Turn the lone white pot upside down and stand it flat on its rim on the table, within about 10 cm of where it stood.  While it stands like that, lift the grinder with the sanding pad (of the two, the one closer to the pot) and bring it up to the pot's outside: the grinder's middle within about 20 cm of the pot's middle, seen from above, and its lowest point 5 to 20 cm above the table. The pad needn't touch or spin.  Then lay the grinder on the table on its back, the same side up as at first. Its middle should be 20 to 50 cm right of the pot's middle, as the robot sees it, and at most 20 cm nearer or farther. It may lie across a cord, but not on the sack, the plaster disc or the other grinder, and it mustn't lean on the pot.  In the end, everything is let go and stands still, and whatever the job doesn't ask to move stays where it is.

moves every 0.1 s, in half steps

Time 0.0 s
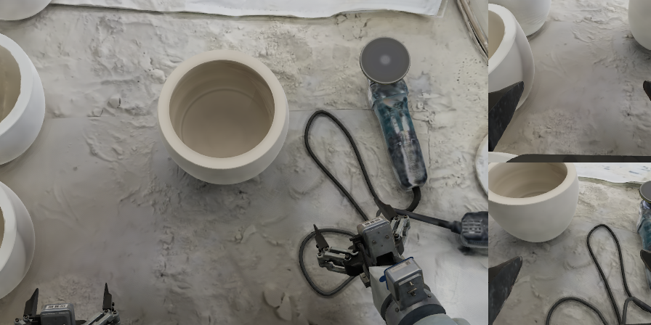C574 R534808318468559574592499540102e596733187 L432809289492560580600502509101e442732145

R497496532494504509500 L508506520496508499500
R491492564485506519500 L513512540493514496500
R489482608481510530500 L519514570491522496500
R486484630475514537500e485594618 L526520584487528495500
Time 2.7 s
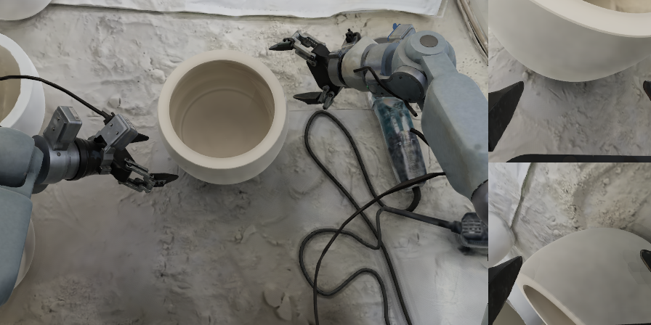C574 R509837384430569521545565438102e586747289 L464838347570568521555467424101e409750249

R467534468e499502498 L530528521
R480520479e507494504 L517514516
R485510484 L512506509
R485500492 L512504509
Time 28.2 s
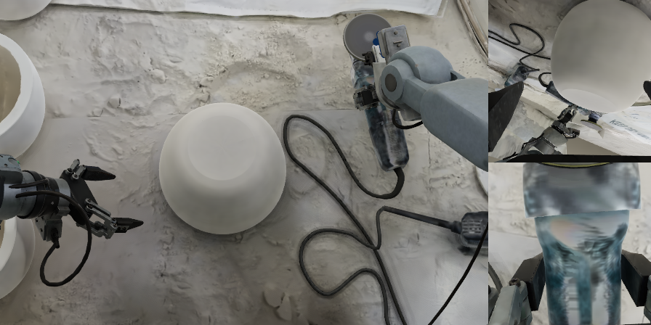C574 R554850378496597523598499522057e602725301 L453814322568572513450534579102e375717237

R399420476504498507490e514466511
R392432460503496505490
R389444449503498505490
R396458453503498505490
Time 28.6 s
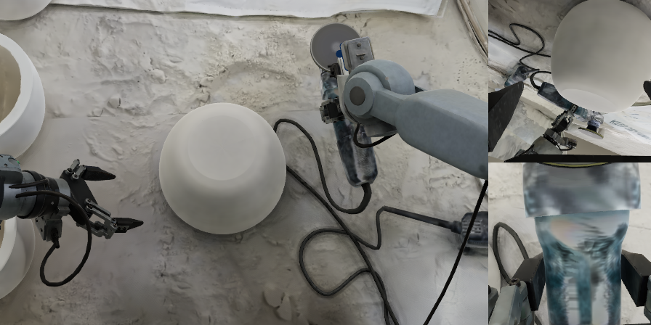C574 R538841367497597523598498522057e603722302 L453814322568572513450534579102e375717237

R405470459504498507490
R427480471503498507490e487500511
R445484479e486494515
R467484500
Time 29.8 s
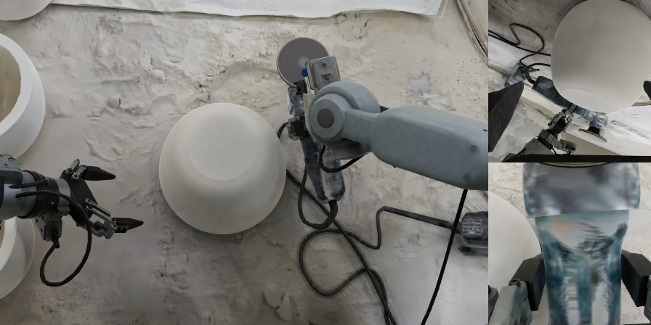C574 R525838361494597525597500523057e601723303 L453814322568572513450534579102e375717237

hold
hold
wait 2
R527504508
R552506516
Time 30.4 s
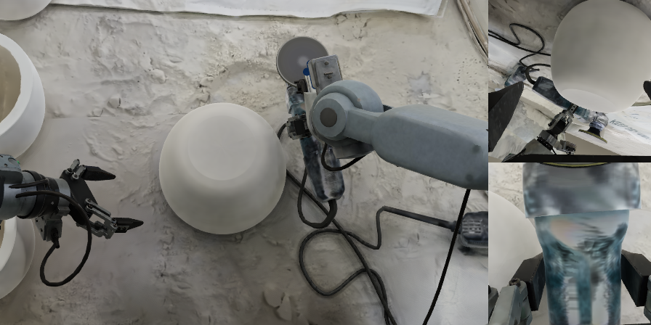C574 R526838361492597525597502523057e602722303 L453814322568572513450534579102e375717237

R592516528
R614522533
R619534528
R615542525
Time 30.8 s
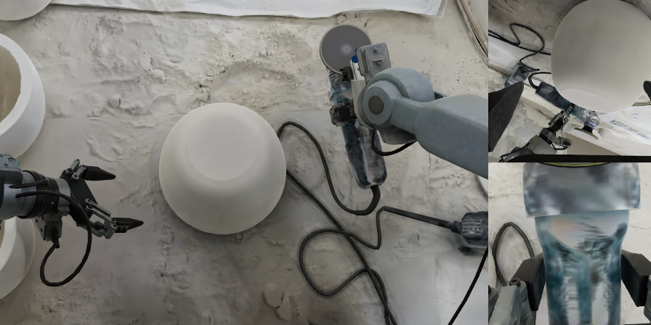C574 R545841369492596526597502524057e608718300 L453814322568572513450534579102e375717237

R606562521
R603576516
R581580507e480516508
R557576501e473522512
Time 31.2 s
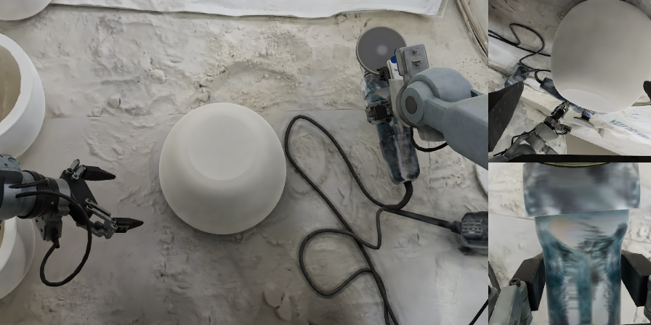C574 R560853373493596526597501523057e607719300 L453814322568572513450534579102e375717237

R531560499
R523546499
R520534494
R519528490
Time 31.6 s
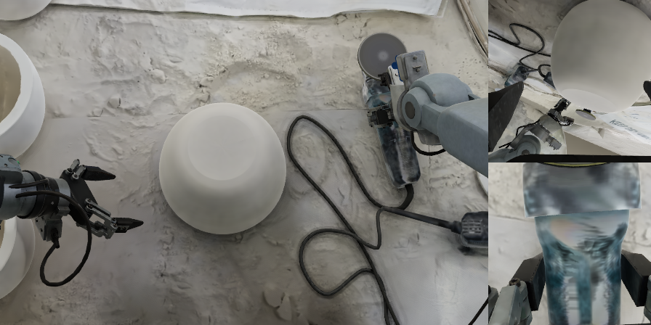C574 R562861374493596526597501523057e603723301 L453814322568572513450534579102e375717237

R516518493
R514512493
R514510491
R514508491
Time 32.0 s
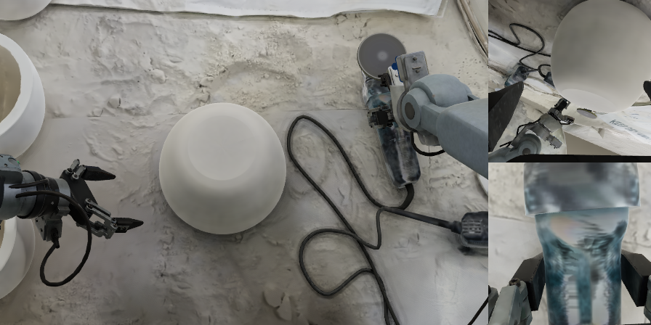C574 R562863374493596526597501523057e602724301 L453814322568572513450534579102e375717237

R514508491
R512508493
R512508493
R512506493
R512506493499500498524
R512506493499500498524
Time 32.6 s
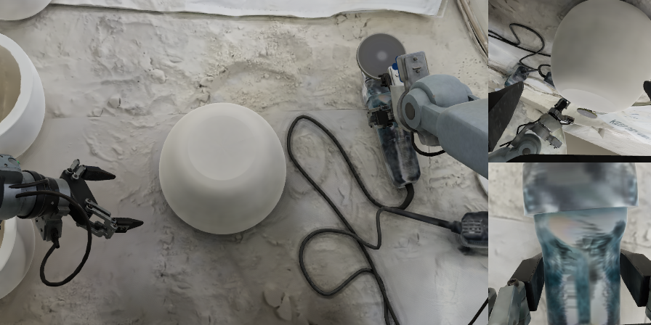C574 R563863374493596526597501523066e602724301 L453814322568572513450534579102e375717237

R510506492499500498521
R506506493498500500507
R497504493
R497504493
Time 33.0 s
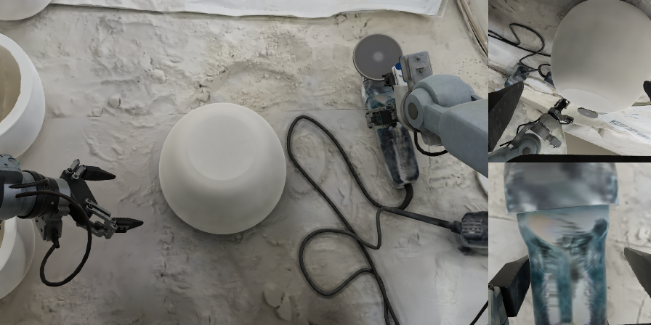C574 R564863374494596526597500522079e602724301 L453814322568572513450534579102e375717237

R497504493
R497502495
R497480493500500500511
R501460488500500500511
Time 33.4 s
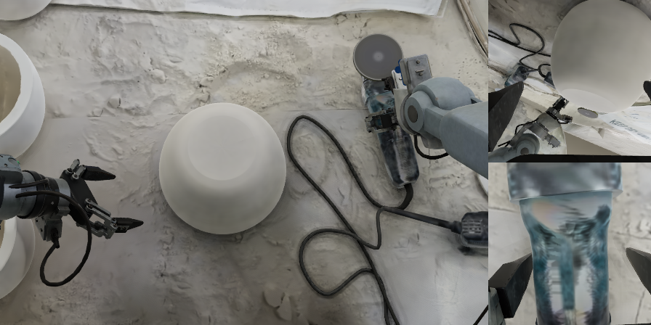C574 R565862371494597525597500523085e605722300 L453814322568572513450534579102e375717237

R504420484500500500508
R502390482
R494376480
R491376475
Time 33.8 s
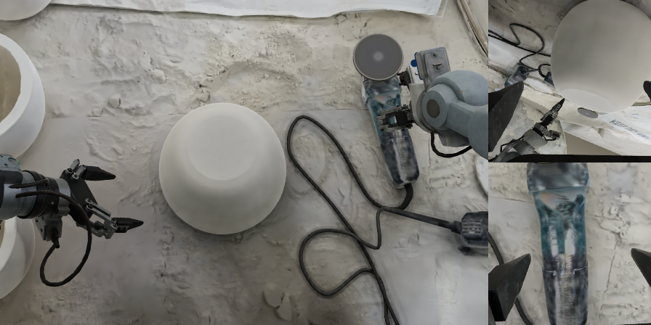C574 R568841366496597524598499522090e617711295 L453814322568572513450534579102e375717237

R490404483
R490432491
R493466496
R497486503
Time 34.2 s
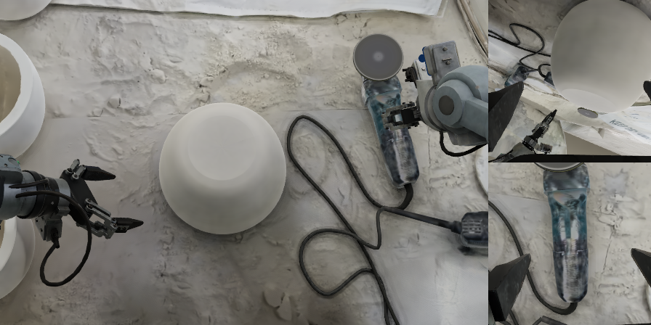C574 R567831363494597525597500523090e622704291 L453814322568572513450534579102e375717237

R499494506
R499494506
R499496504
hold
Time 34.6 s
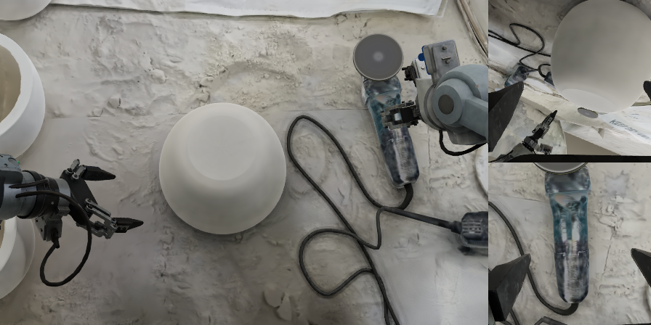C574 R567830364494597525597500523090e622704291 L453814322568572513450534579102e375717237

hold
hold
hold
hold
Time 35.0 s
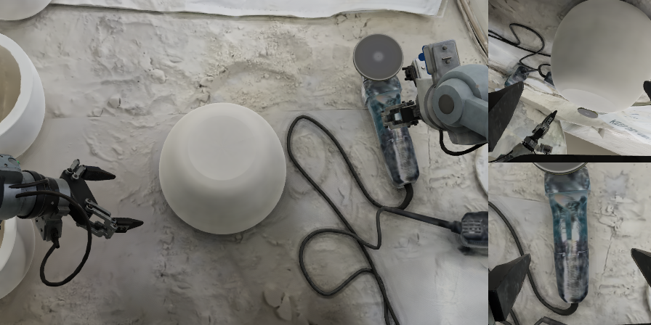C574 R567830364494597525597500523090e622704291 L453814322568572513450534579102e375717237

hold
hold
hold
hold
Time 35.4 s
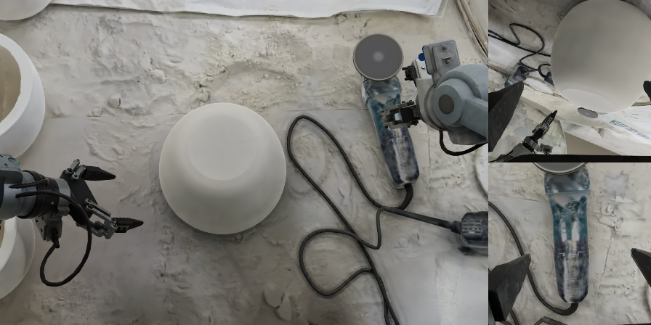C574 R567830364494597525597500523090e622704291 L453814322568572513450534579102e375717237

hold
hold
hold
hold
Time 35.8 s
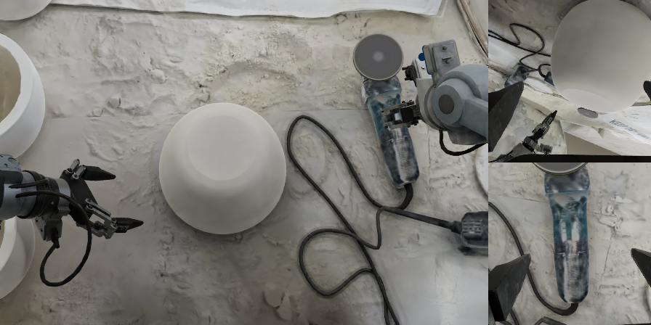C574 R567830364494597525597500523090e622704291 L453814322568572513450534579102e375717237

done
